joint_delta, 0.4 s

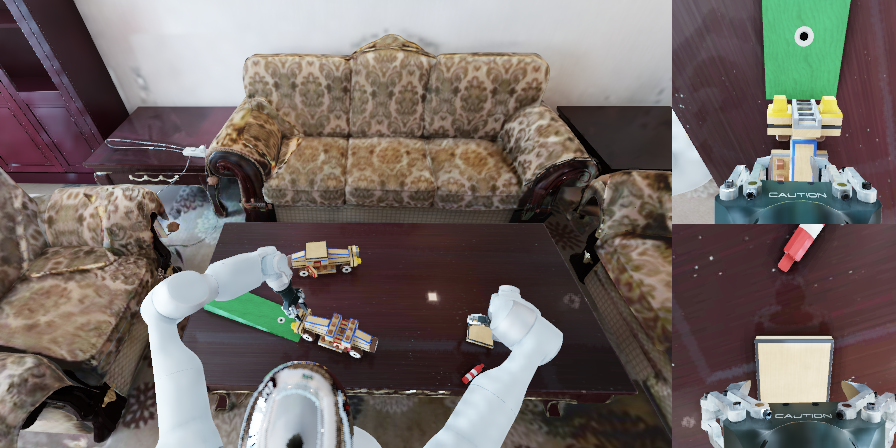R joints 43 51 -145 56 -27 29 7, 561 -564 53, 25 -7 -97, 30 95 1, 100. L joints -47 -68 111 -67 123 2 -57, 551 111 143, -11 -31 -95, 95 -32 0, 43. Camera -81 -59 1262, 70 4 -71, 3 -100 -3

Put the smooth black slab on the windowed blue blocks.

R467505510471504500509501 L500500500500500500500501
